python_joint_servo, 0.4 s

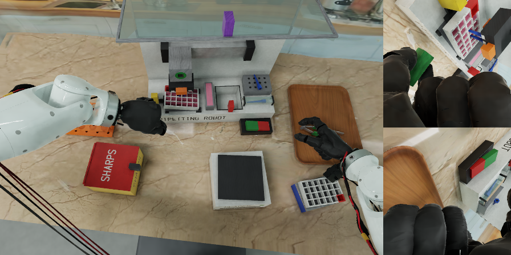R joints -92 -49 82 -81 -4 -2 23, 476 -291 74, 20 90 -38, -80 37 47, 69, tips -53 -97 187, -34 -191 208, -24 -119 108, -11 -113 98, 0 -120 88. L joints 21 -37 7 -84 95 -24 38, 460 141 114, 32 -1 -95, 14 -99 6, 9, tips -31 141 198, -27 153 189, -32 128 106, -16 126 95, -5 130 83. Camera 164 13 777, 41 3 -91, 9 -100 1
right.servo_j([-1.597, -0.858, 1.436, -1.415, -0.072, -0.035, 0.409])
right.gripper.move(0.069)
right.move_thumb(-0.053, -0.097, 0.187)
right.move_index(-0.034, -0.191, 0.208)
right.move_middle(-0.024, -0.119, 0.108)
right.move_ring(-0.011, -0.113, 0.098)
right.move_little(0.000, -0.120, 0.088)
left.servo_j([0.375, -0.644, 0.116, -1.460, 1.664, -0.421, 0.659])
left.gripper.move(0.009)
left.move_thumb(-0.031, 0.141, 0.198)
left.move_index(-0.027, 0.153, 0.189)
left.move_middle(-0.032, 0.128, 0.106)
left.move_ring(-0.016, 0.126, 0.095)
left.move_little(-0.005, 0.130, 0.083)

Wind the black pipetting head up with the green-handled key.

right.gripper.move(0.068)
right.move_thumb(-0.053, -0.097, 0.188)
left.servo_j([0.456, -0.603, 0.091, -1.554, 1.565, -0.320, 0.677])
left.gripper.move(0.000)
left.move_thumb(-0.032, 0.141, 0.198)
left.move_index(-0.027, 0.153, 0.190)
